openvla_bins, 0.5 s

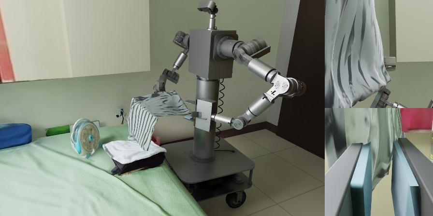R 13 -84 1579, 23 27 -94, 2 96 28, 10. L 135 8 1275, -76 -23 60, 3 -95 -32, 82. Camera 923, 0 -94 -34

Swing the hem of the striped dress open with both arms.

128 128 128 128 128 128 0 130 129 125 128 128 128 254
